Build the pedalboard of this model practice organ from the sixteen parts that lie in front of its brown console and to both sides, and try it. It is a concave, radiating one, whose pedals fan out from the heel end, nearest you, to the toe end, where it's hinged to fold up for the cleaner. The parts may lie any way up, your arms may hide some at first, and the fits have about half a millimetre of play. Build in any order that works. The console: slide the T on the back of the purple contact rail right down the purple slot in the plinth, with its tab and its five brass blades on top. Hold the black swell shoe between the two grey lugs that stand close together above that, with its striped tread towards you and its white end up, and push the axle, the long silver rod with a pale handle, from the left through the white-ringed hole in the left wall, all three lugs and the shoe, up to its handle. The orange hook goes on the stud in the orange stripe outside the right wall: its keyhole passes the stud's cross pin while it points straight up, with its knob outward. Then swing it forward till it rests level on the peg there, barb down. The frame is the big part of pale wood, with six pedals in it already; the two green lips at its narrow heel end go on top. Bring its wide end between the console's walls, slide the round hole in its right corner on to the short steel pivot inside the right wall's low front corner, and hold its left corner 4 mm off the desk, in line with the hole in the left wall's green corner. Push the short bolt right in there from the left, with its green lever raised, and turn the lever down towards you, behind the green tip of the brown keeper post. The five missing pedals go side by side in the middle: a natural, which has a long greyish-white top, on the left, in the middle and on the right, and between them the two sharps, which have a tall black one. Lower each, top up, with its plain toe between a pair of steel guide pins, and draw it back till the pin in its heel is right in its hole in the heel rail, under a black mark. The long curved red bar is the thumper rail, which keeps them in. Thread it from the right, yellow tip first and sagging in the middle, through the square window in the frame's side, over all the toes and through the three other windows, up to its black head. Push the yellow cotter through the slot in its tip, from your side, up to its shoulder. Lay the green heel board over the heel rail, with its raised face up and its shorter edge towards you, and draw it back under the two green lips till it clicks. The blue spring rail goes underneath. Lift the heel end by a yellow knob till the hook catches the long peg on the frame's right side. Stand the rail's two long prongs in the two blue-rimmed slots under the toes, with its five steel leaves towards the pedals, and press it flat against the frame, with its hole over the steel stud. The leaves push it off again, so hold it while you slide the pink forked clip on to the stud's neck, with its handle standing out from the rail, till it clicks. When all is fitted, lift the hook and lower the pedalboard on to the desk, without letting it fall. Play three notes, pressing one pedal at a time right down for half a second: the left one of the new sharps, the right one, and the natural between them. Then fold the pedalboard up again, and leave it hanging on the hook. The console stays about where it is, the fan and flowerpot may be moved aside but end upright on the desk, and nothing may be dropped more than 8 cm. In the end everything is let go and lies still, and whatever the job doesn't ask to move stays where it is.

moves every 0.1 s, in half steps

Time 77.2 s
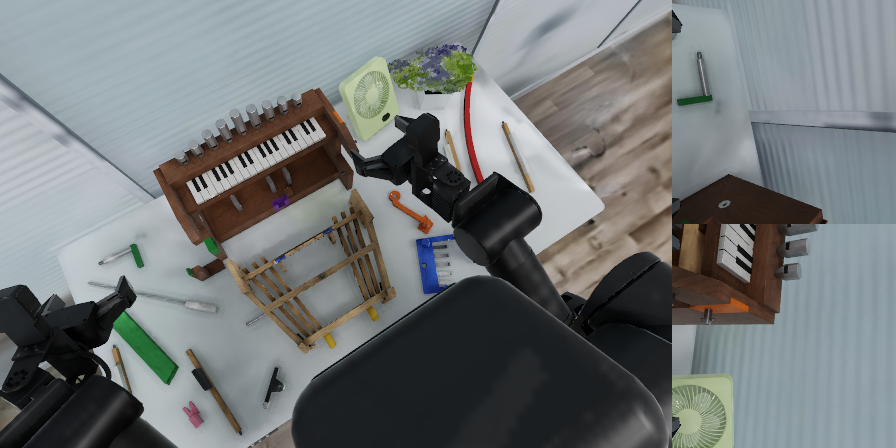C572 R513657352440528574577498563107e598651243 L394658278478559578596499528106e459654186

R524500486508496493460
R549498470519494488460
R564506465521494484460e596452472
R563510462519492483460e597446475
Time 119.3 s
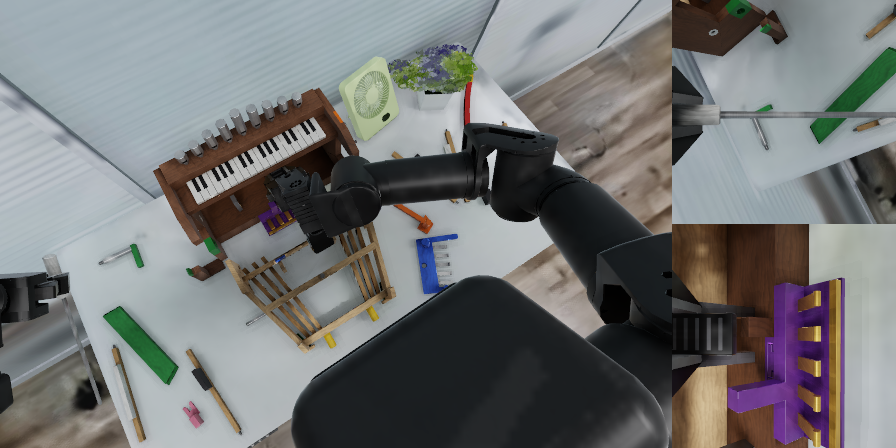C572 R466685340463571560415500447031e569626310 L390639274486593533401489488016e403568186

L464490503512466484490
L465494501510466483490
L465500501510466483490
L465504501508466482490
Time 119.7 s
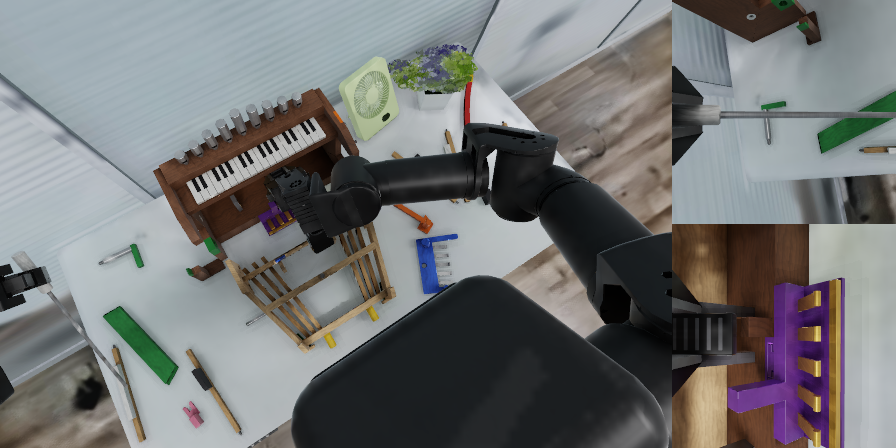C572 R466685340463571560415500447031e569626310 L384637275488592537406501467016e403569184

L466508499509466480490
L466508499509466480490
L467514497506468481490
L466516499506468481490
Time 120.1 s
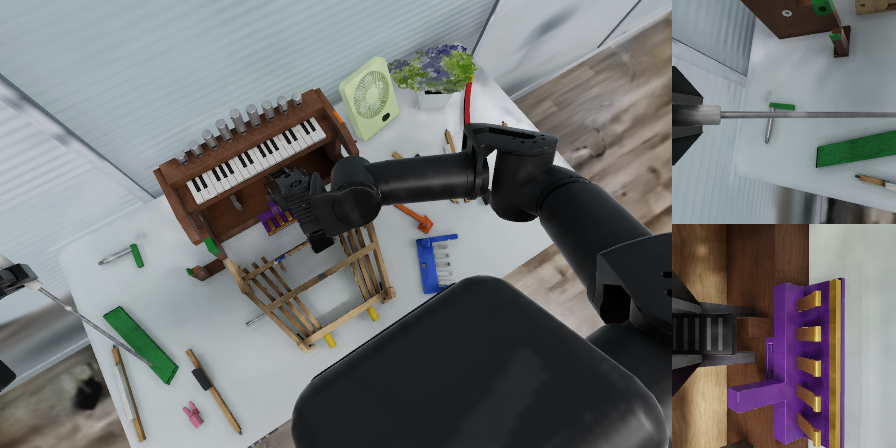C572 R466685340463571560415500447031e569626310 L377639276493591541420519444016e403571183

L469520498506466481490
L470522499506466481490
L471526498507468479490
L471530498506468478490
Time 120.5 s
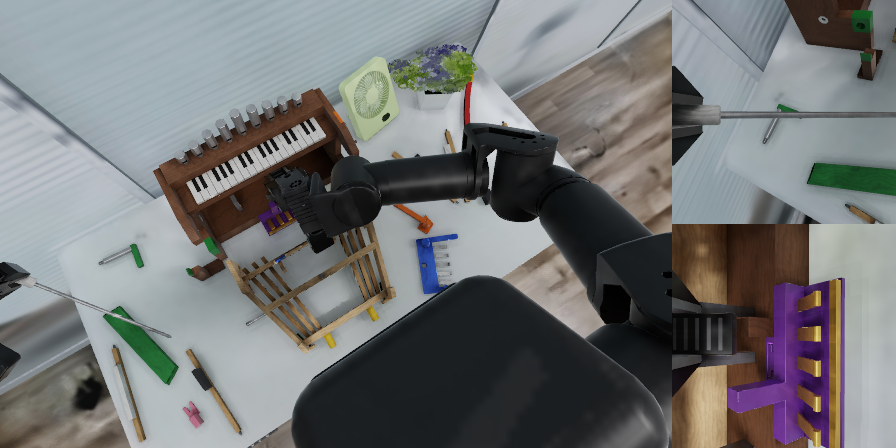C572 R466685340463571560415500447031e569626310 L371643276496589545439534428016e402574183

L474534497505468480490
L475536500505468480490
L479540500504470477490
L478544499503470479490
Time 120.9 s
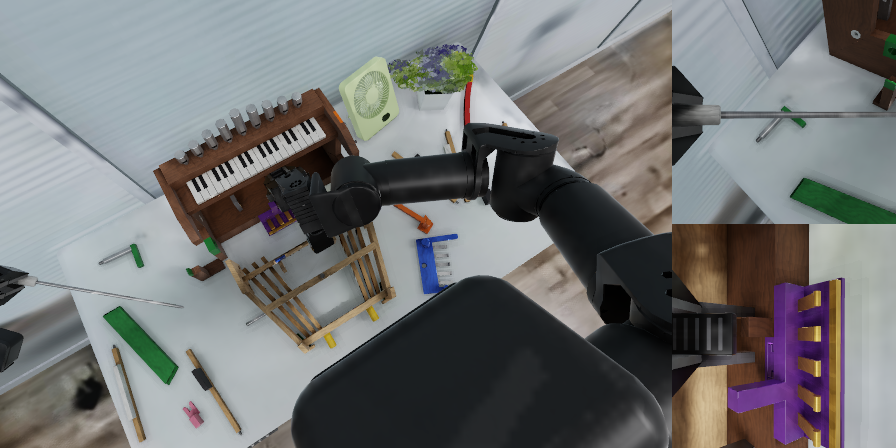C572 R466685340463571560415500447031e569626310 L366648277499588548461544419016e402577184

L481546501504468477490
L484548500504470477490
L485554498501470478490
L487556499502470476490
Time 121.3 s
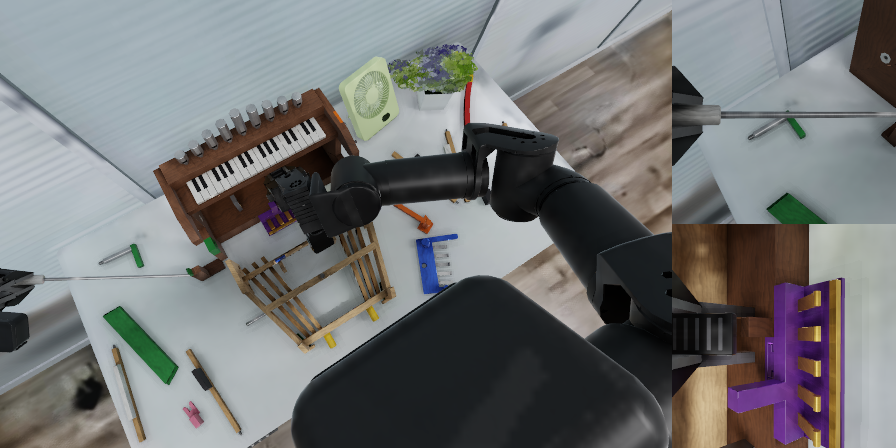C572 R466685340463571560415500447031e569626310 L362659278503586552492552415016e402582188

L489562499502470476490
L490564497502470476490
L497568498500472475490
L497572498499472477490
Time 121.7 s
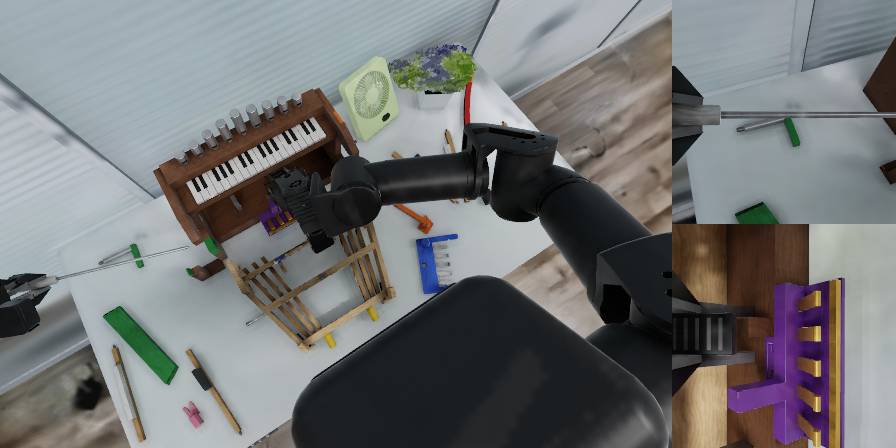C572 R466685340463571560415500447031e569626310 L360670278506583555520553417016e402588192

L498570499498474478490e507550520
L501560498499478481490e507548516
L504548500503482483490
L504530498500490491490
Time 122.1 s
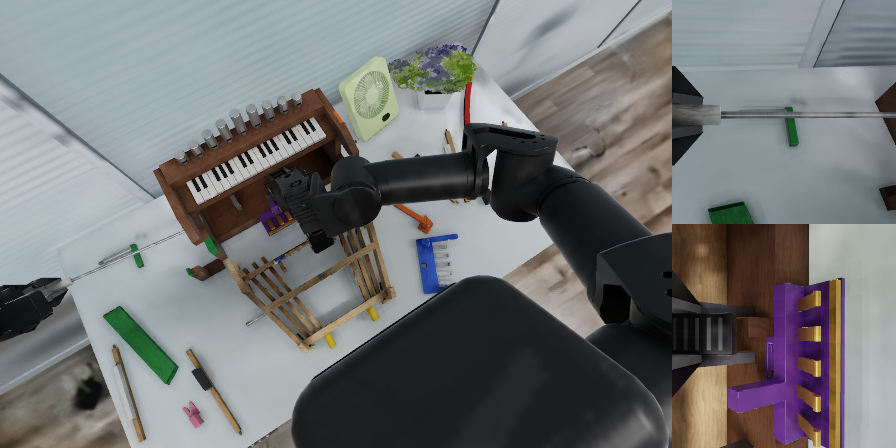C572 R466685340463571560415500447031e569626310 L360680278508583556538549422016e403595195

L503522499500494496490
L501520505501496494490
L504522505500496496490
L505518503499496497490
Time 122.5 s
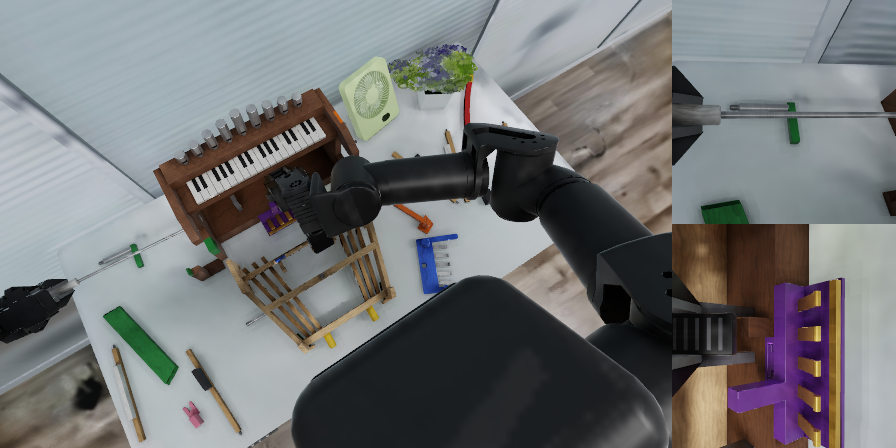C572 R466685340463571560415500447031e569626310 L360685278509582556542548423016e404599198

L505514503502496497490
L502512504
L502512504500498496490
L504510505
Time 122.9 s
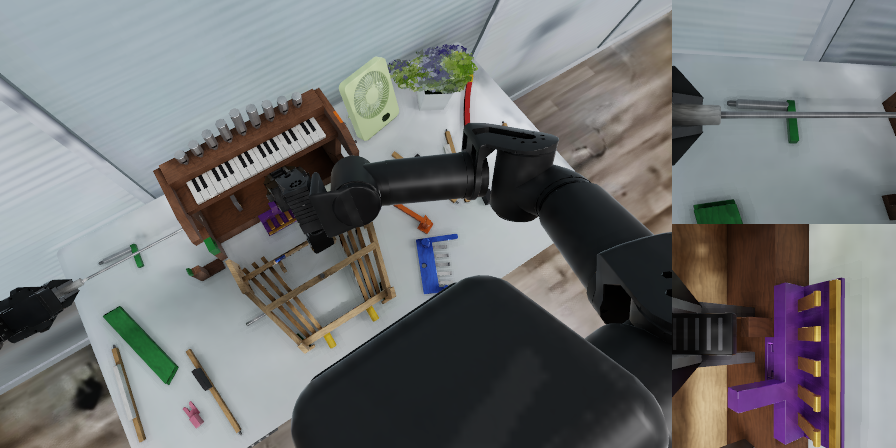C572 R466685340463571560415500447031e569626310 L361688278510582556545547424016e405601199

L502510504501498498490
L501504503
hold
L501496503
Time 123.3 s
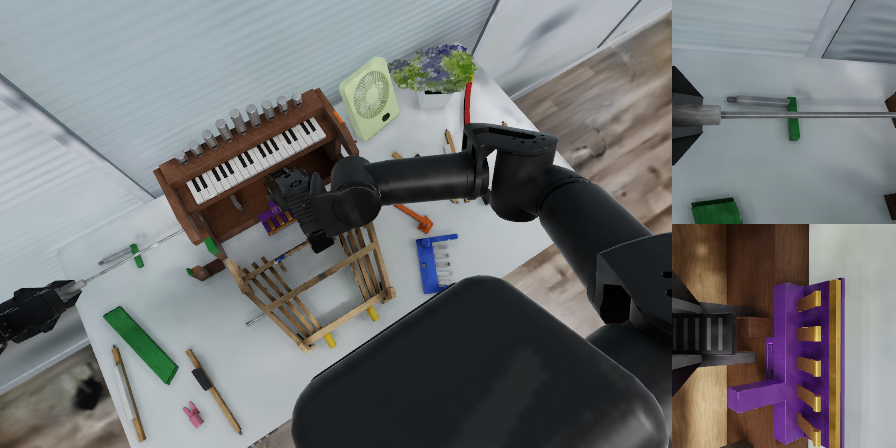C572 R466685340463571560415500447031e569626310 L361689278510582556546547424016e405602200

L502496504
L501496503
L498496503
L498496503
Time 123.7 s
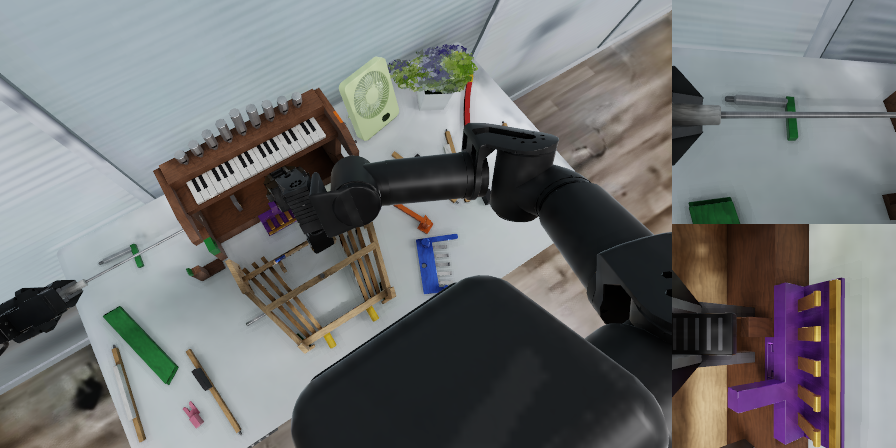C572 R466685340463571560415500447031e569626310 L361690278510582556546547424016e405602200

L498496503
L498496503
L499496502
L501496503
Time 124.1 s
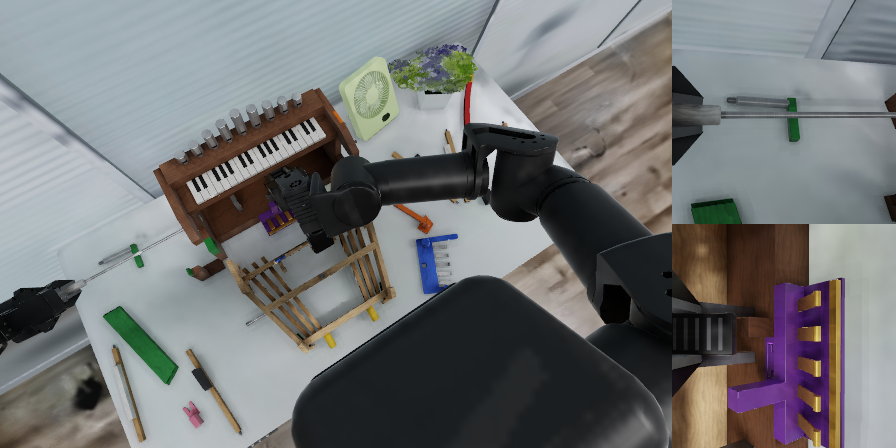C572 R466685340463571560415500447031e569626310 L361689278510582556546547424016e405602200

L502496504
L501496503
L499496502
L499496502
L499496502
L505494507
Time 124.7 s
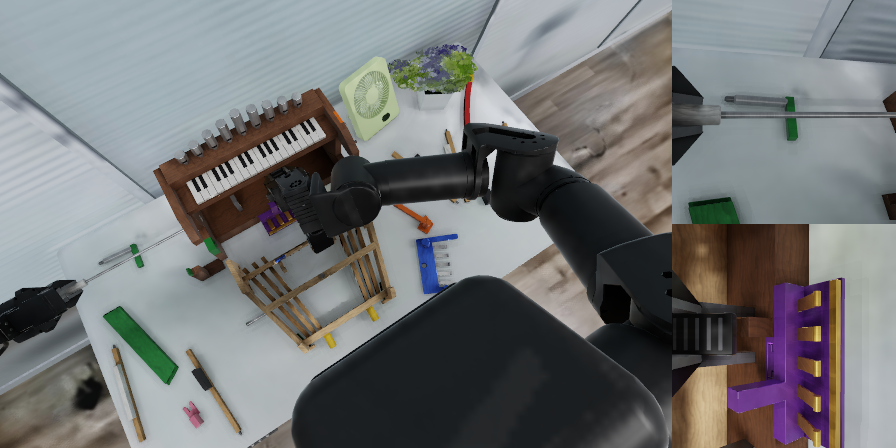C572 R466685340463571560415500447031e569626310 L361690279510582556546547424016e405602199

L509494512
L512492511
L508492509
L508494509
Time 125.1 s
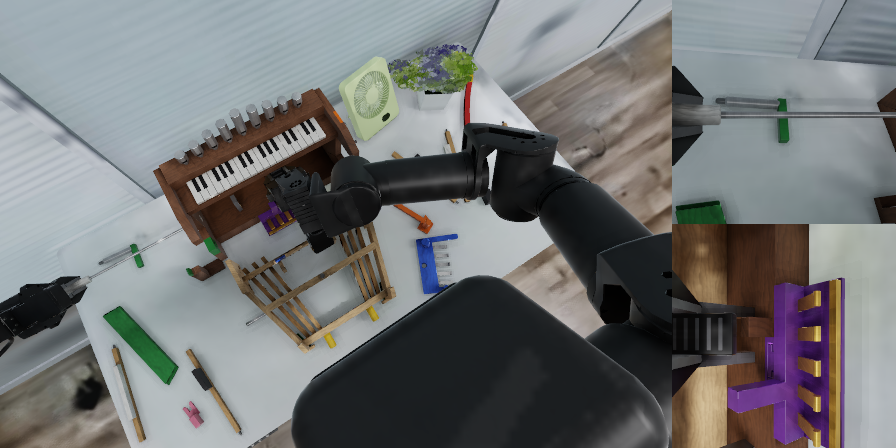C572 R466685340463571560415500447031e569626310 L363689280510582556546547424016e405600198

L511494509
L513496510
L511496509
L504496505
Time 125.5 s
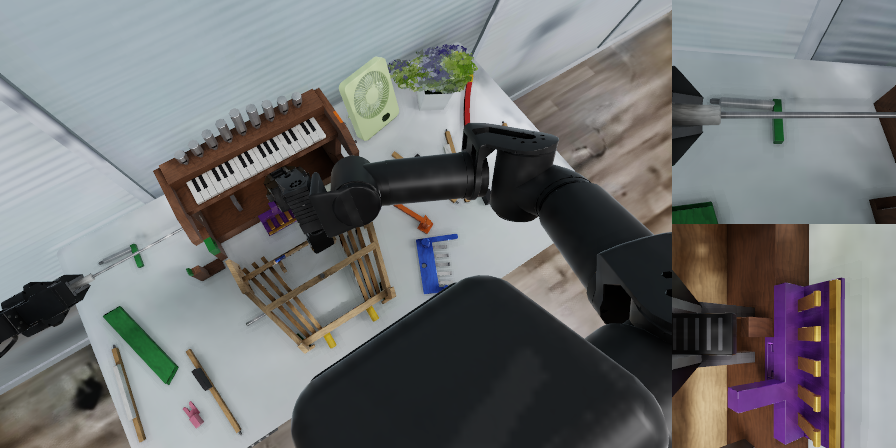C572 R466685340463571560415500447031e569626310 L365689281510582557546547424016e404599197

L501496503
L501496503
L501496503
L501496503
L501496503
L501496503
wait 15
L523500513
L542500526
L553498532
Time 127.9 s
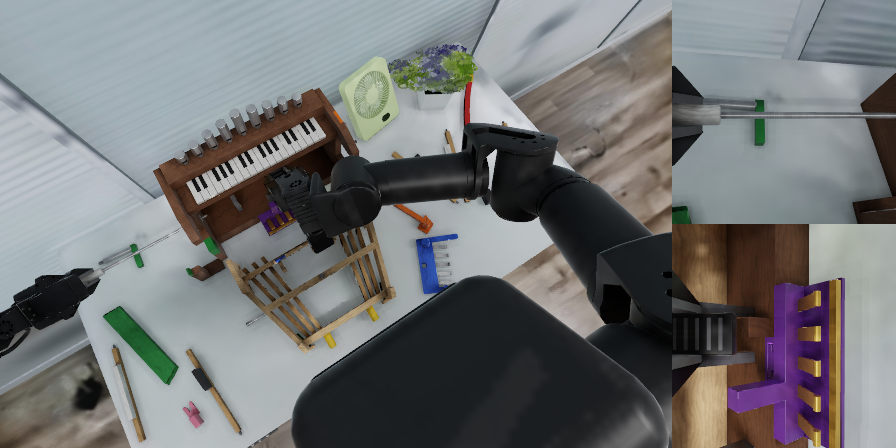C572 R466685340463571560415500447031e569626310 L371689285510582557546547425016e404597196

L549498530
R500504500 L549498530
R500506500 L552498530
R500500500 L552498530
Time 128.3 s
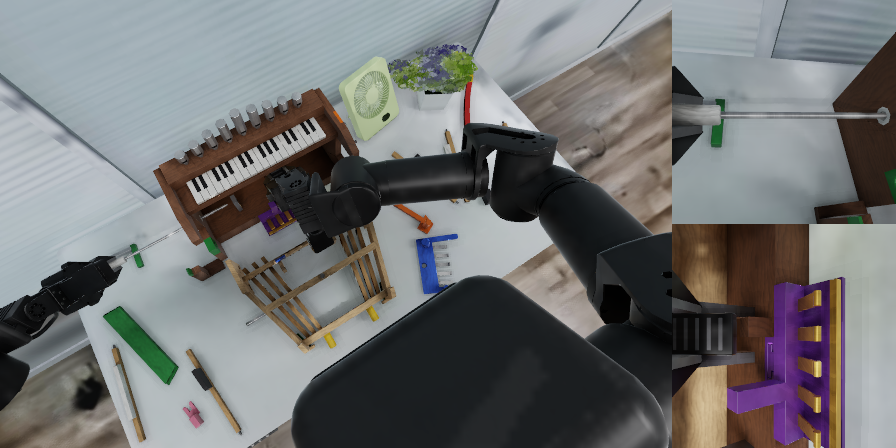C572 R466685341463571560415500447031e569626310 L382688291510582557546547425016e403595195

R500494500 L551498531
R499496502 L551500531e502510504
R498500503 L558498535e503512506
R501502498 L564498537
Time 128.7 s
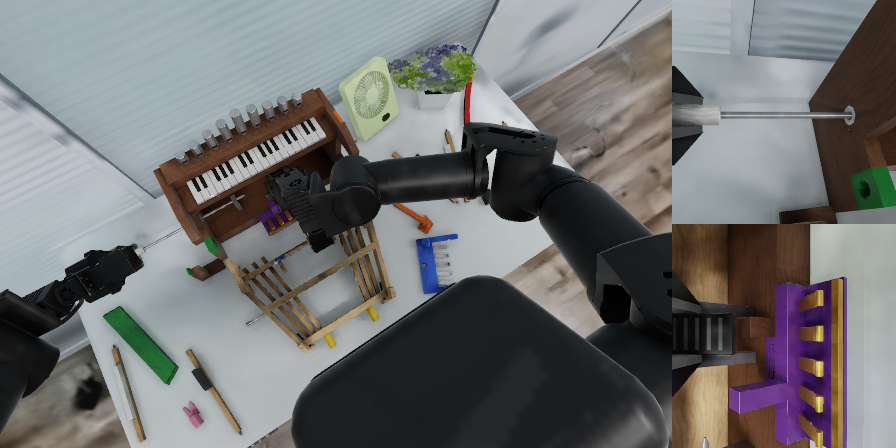C572 R466684341463571560415500448031e569626310 L391689297509582556546547425016e403596196

R504502493 L562496537
R504502493 L541496525
R501502498 L532498521
R499500502 L536498523
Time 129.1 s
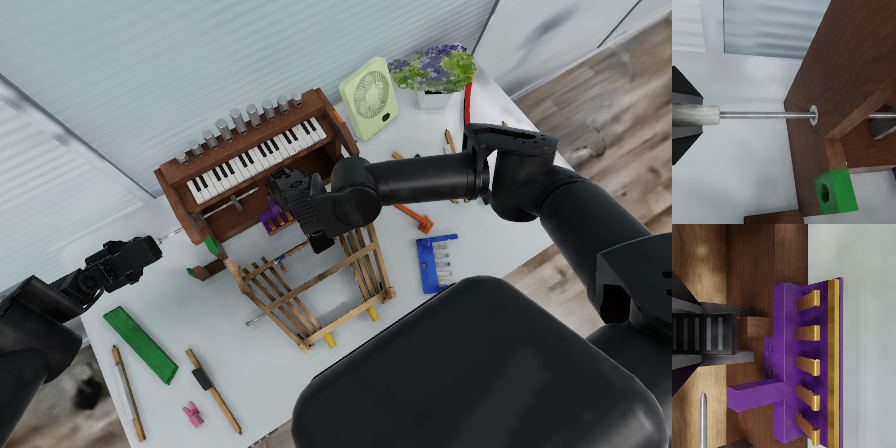C572 R466685340463571560415500448031e569626310 L398689301509582557546547425016e404596198

L537496524
R499500502 L525496517
L522498515
L523498516
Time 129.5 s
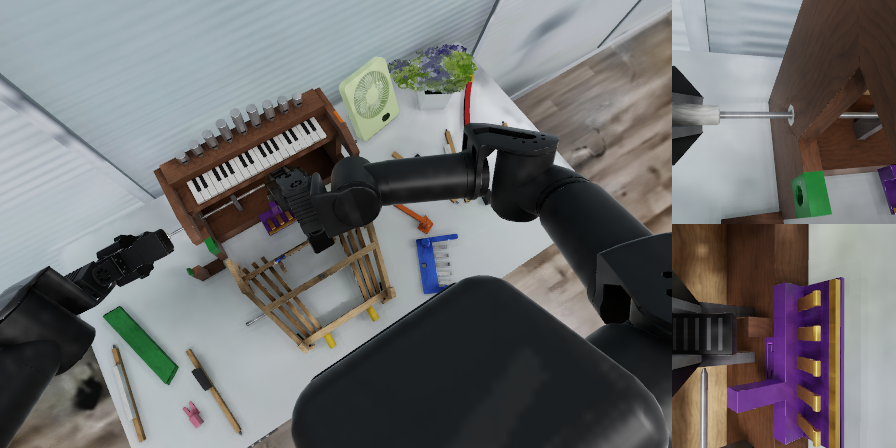C572 R466685340463571560415500448031e569626310 L403689304509582556546547425016e404597200

L522496515
L515496511
L515496511
L518496513
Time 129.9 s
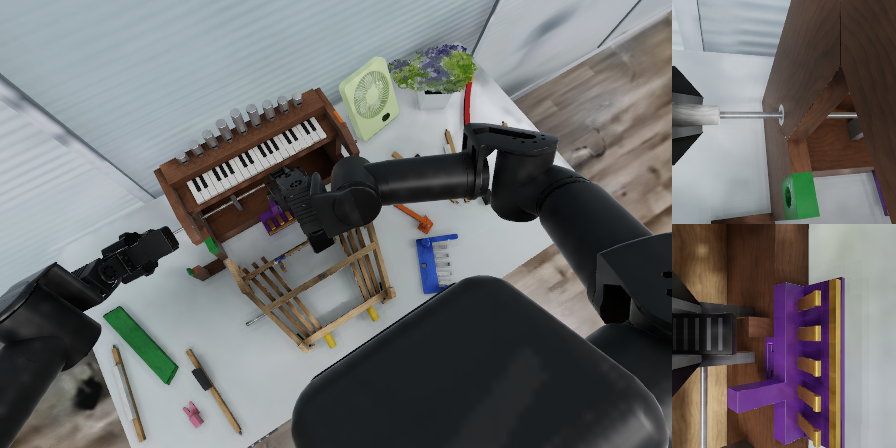C572 R466685340463571560415500448031e569626310 L404689305509582556546547425016e404597201

L518496513
L515496511
L515496511
L511496509e503508499
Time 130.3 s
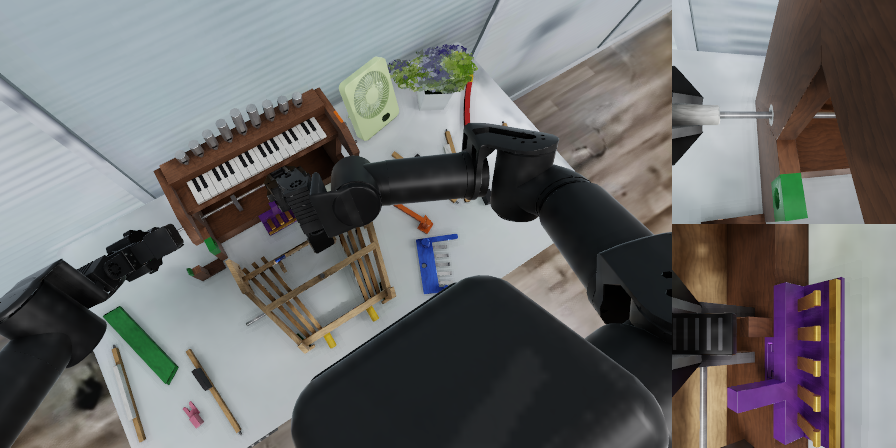C572 R466685340463571560415500448031e569626310 L406689306509582556546547424016e404597202

L508496507e502508497
L509496505
L507496504
L504496505
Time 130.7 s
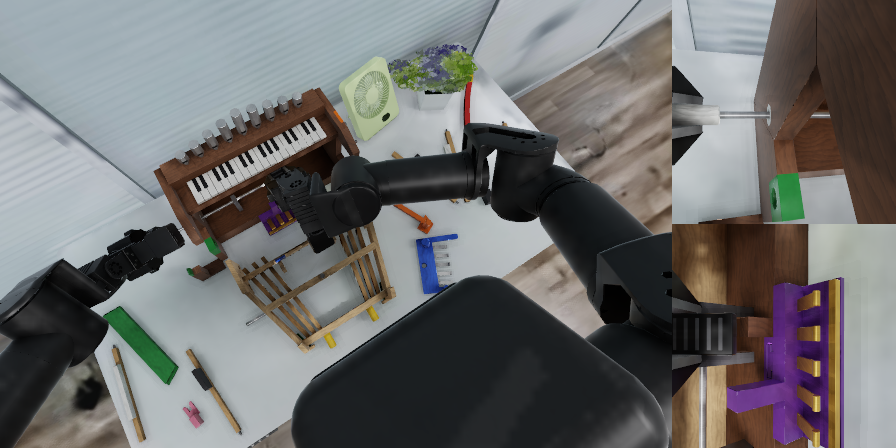C572 R466685340463571560415500447031e569626310 L406689306509582556546547425016e405598202

L504496505
L506496506
L506496506
L504496505
L504496505
L504496505
L506496506
L506496506
L516496512
L527496518
L534496522
L530496520
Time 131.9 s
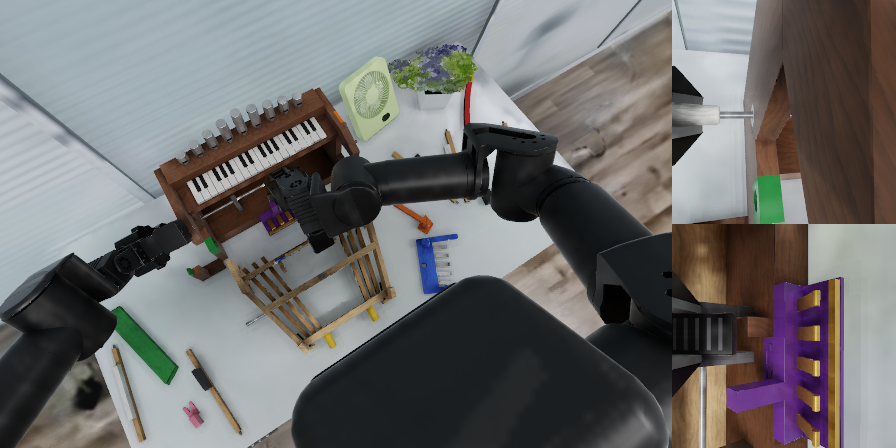C572 R466685340463571560415500447031e569626310 L410689308509582556546547424016e405598203

L525496517
L517496510
L516496509
L518496513
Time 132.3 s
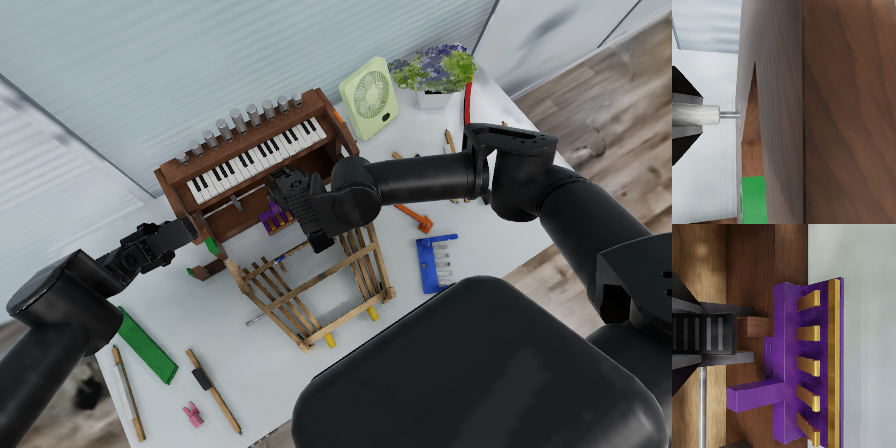C572 R466685340463571560415500447031e569626310 L412689310509582556546547424016e405599204

L522496515
L520496514
L519496511
L514496508
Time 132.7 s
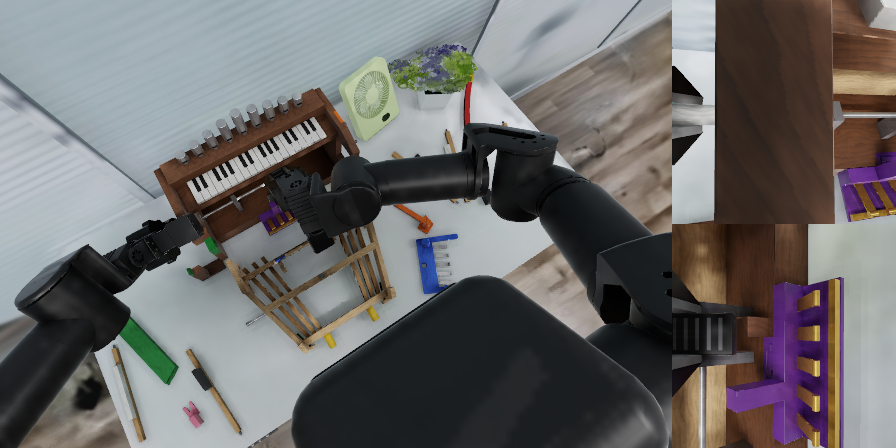C572 R466685340463571560415500447031e569626310 L414689311509582556546547424016e406599206

L510496506
L510496506
L509496508
L508496507
L509496505
L509496505
L509496505
L509496505
L509496505
L506496506
L506496506
L507496504
L505496503
L504496505
L504496505
L505496503
L505496503
L504496505
L504496505
L505496503
R500500500500500500514 L502496504501500498514
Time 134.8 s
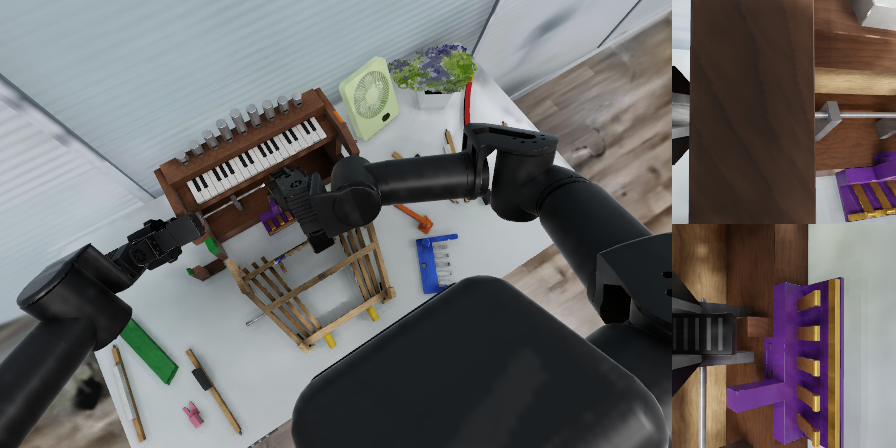C572 R466685340463571560415500447033e569626310 L415688311509582556546547425016e406599206

R500500500500500500512 L502496504501500498514
R500500500500500500508 L499498502502500501511
L489508491
L487510490
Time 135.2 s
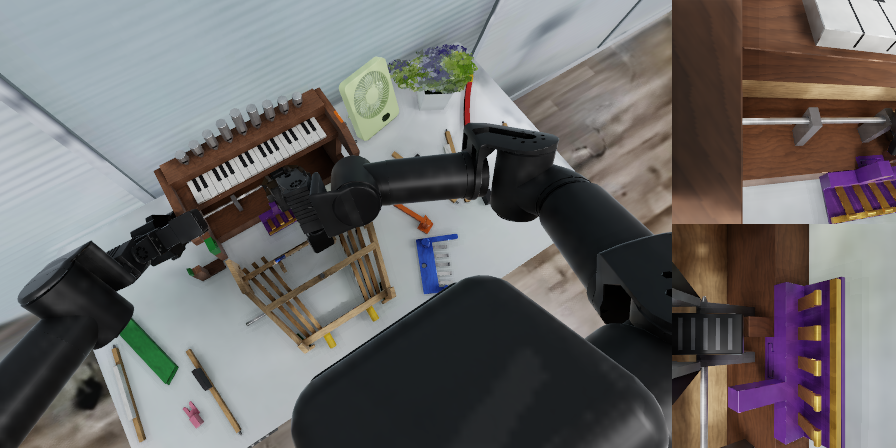C572 R466685341463571560415500448042e569626310 L418686313511580558546548425028e406599206

L485512489
L484512488
L484512488
L485510489
L484512488
L484512488
L484512488
L485510489
L485510489
L488508493
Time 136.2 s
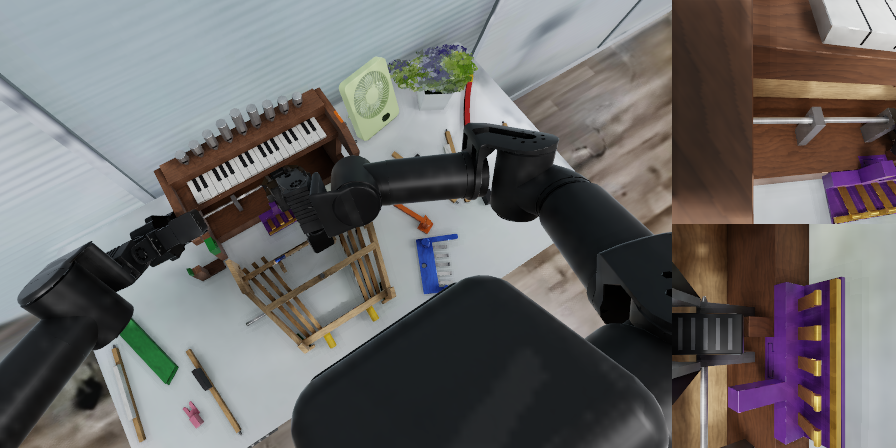C572 R466685341463571560415500448042e569626310 L417687313511581558546548425028e406599206

L488508493
L489508491
L491508492
L491508492
L492508493
L492508493
L492508493
L492508493
L492508493
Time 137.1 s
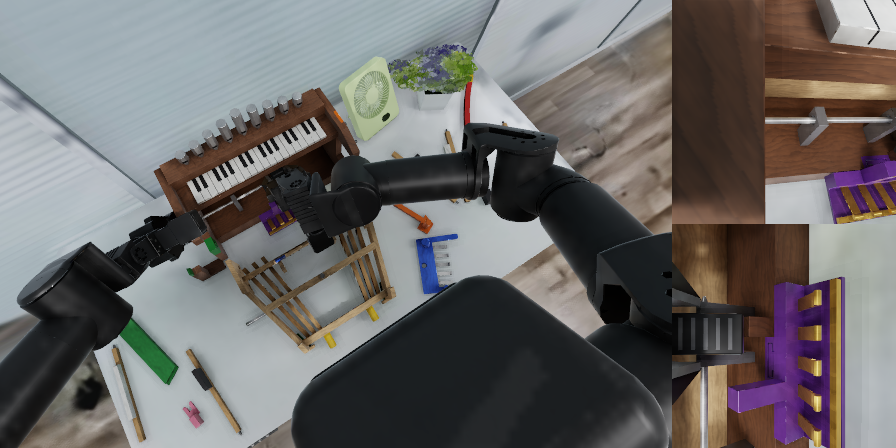C572 R466685341463571560415500448042e569626310 L416687313510581558546548425028e406599206

L492506493
L496504495
L497502498
L497502498
L497502498
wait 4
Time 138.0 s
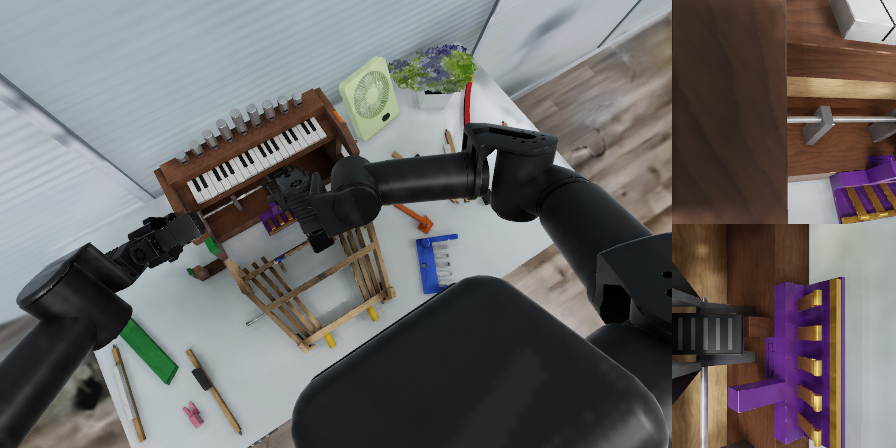C572 R466685341463571560415500448042e569626310 L415687312509581558546548425028e406599206

R511486481
R522470462
R527466453
R527466456
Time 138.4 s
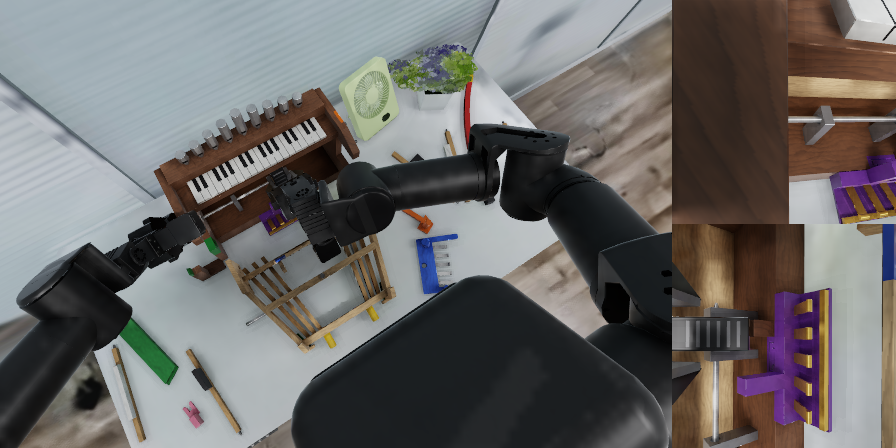C572 R470679334463571560415500448042e573626310 L415687312509581557546548425028e406599206

R528466454
R527466453
R516482472
R505496491
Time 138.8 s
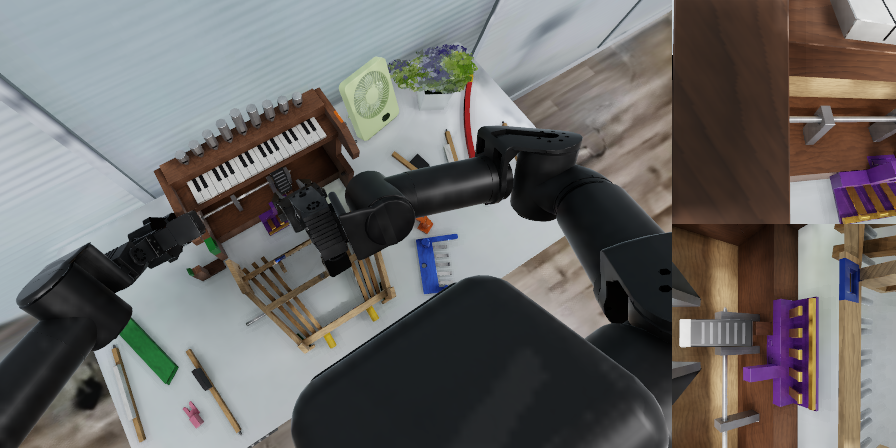C572 R474673327463571560415500447042e577626310 L415688312509581557546548425028e406599206

hold
hold
hold
R523494488500494500489 L495484485
R548488477500486500489 L486468471
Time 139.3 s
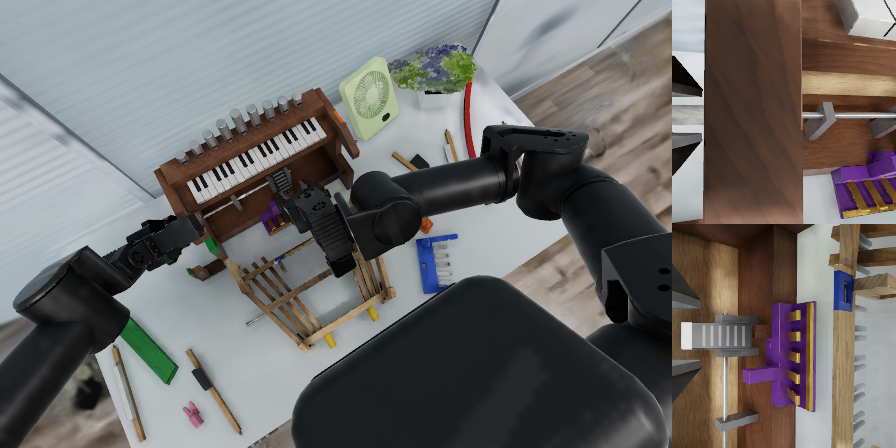C572 R477672325461571559417500445036e581625311 L415686310510582557546547425028e405598204

R562494480499480497493 L481458469
R566500485499478497500 L481456469
R568504490501478498500 L482456467
R568508493501476498500 L481456469
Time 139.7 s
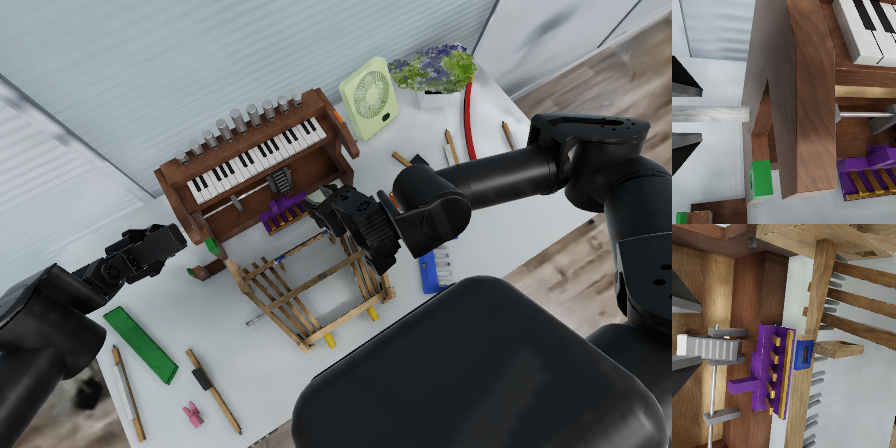C572 R490672322451571551427499432033e597618311 L411678302510582557546547425028e403594195

R570510494501476498500 L488472484
R569510496501476498500 L497488498
R570512494501476498500 L503496502
R573512498501476498500 L502496501
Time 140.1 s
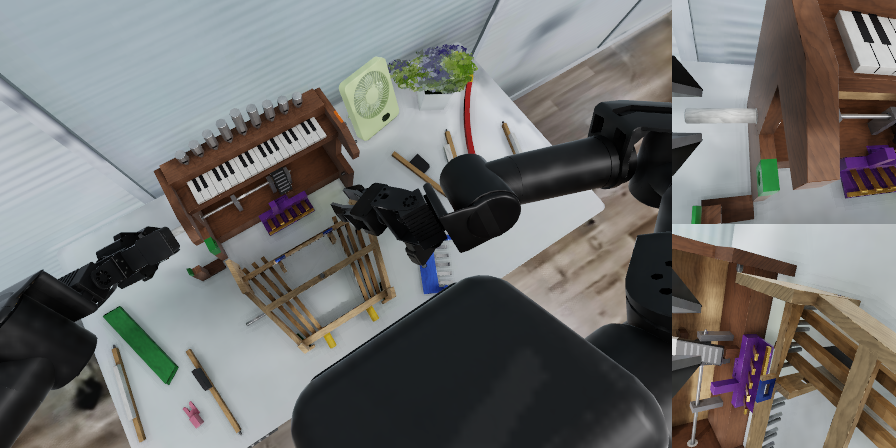C572 R503673321442570541441499419033e614608309 L410676301510581557546547425028e403592192

R573516498499476497500
R572516499500476496500
R570518498502476497500
R570518498501476498500
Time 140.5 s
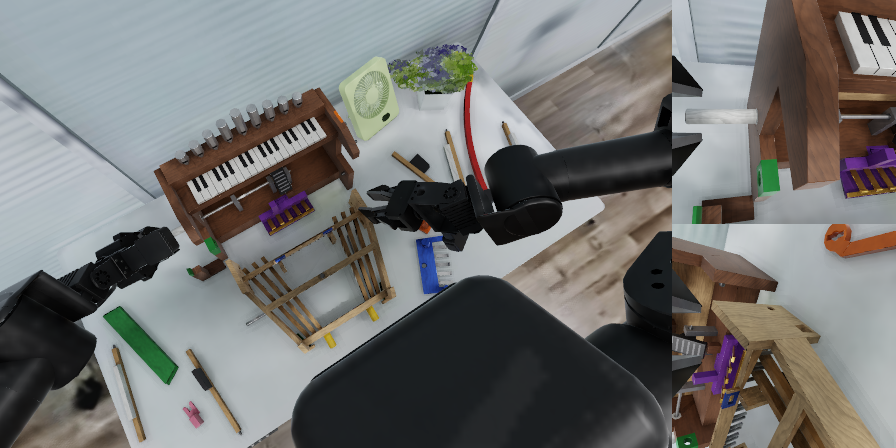C572 R516676320435570530458500409033e626597303 L410676301509581557546547425028e403592192

R572520499499476497500
R571518501499478497500
R572520502499478497500
R572524502499476497500
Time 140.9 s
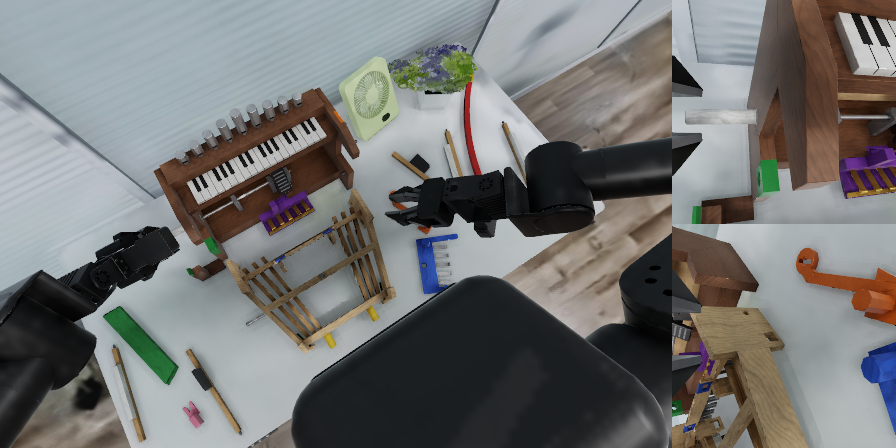C572 R529678319431570516477499403033e634587297 L410676301509581557546548425028e403592192

R571526504502476497500
R571526504502476497500
R571528501499476497500
R570528503499476497500
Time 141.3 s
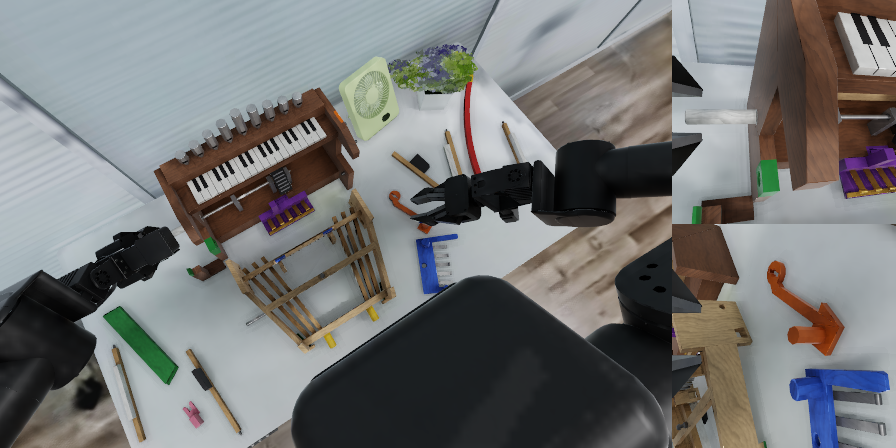C572 R542682319429570502497500400033e637582293 L410676301509581557546548425028e403592192

R544520504499488497500
R536520505499490497500
R538520498500484500500
R540524502501486498500
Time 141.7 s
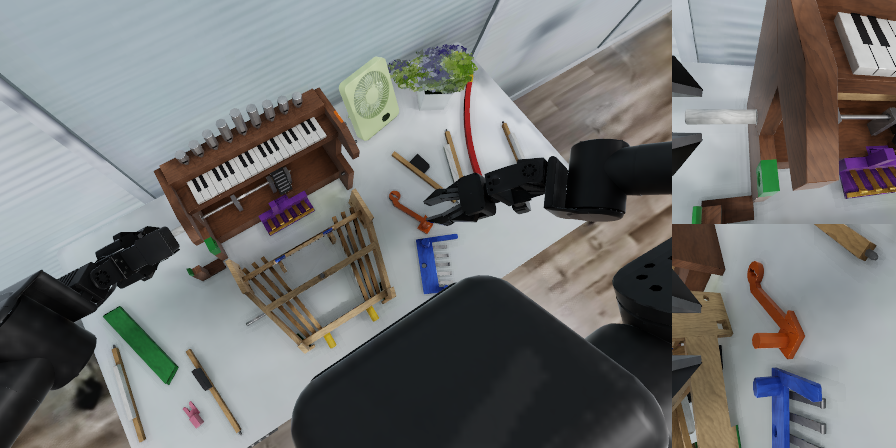C572 R550686319429571495508500400033e637582293 L410676301509581557546548425028e403592192

R525518500499492497500
R516518500498494499500
R513518498500494500500
R514520499501494498500
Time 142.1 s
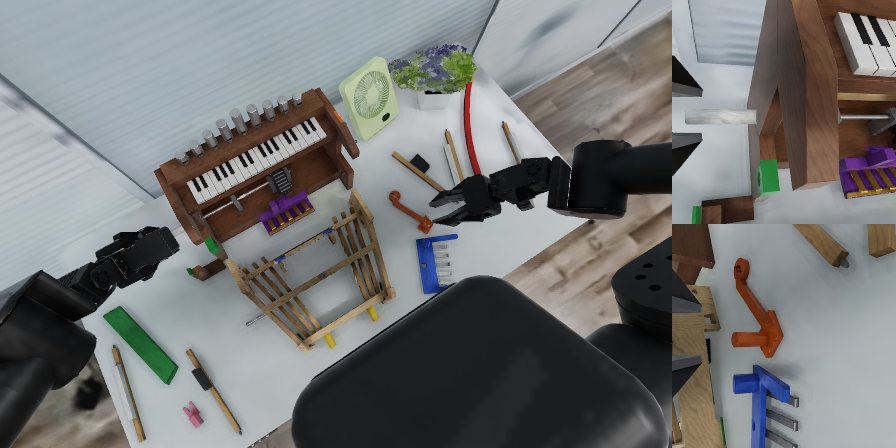C572 R553689319430571491513500401033e637583293 L410676301509581557546548425028e403592192

R510518499
R510516499498496499500
R510514499498494499500
R509514500
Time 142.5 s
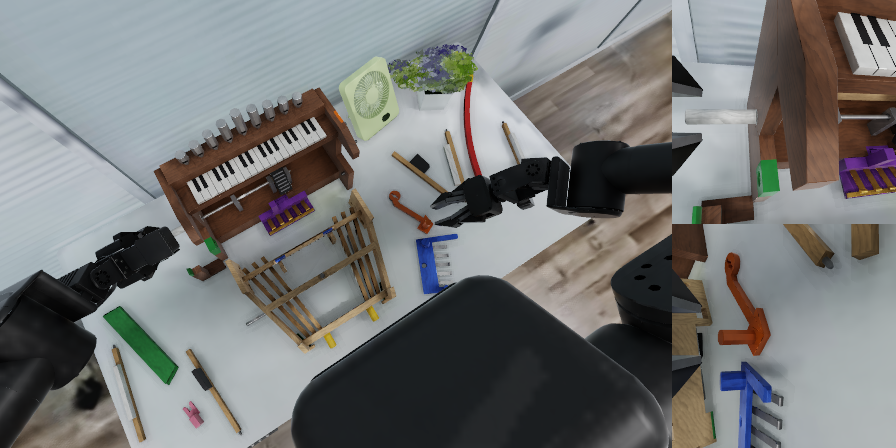C572 R555692319430571488516500401033e636585294 L410676301509581557546548425028e403592192

R510514499500496500500
R506510497
R504506500
hold
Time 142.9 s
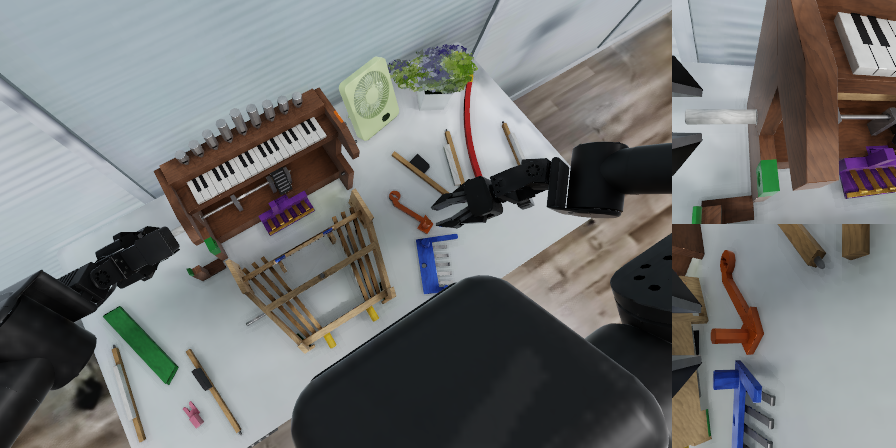C572 R555693319431571487518500402033e636586294 L410676301509581557546548425028e403592192

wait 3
R490520497
R484534496
R488528493
R491524495
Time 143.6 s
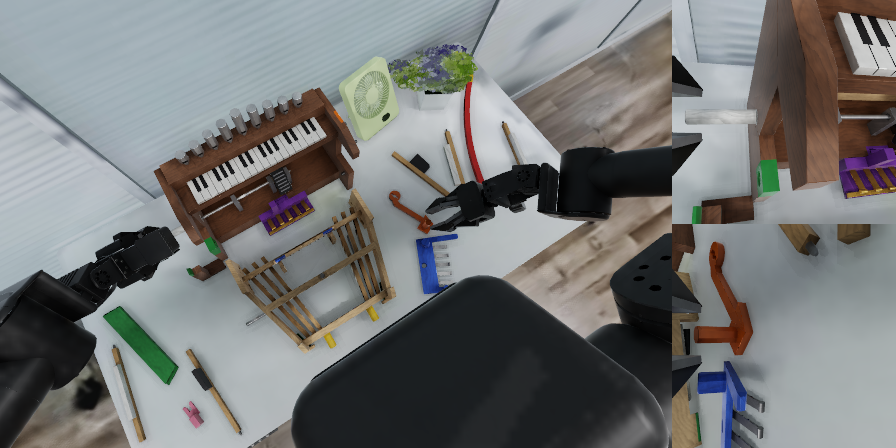C572 R553698318430571487518500402033e634590296 L410676301509581557546548425028e403592192

R492524498
R492524498
R496516500
R495512497
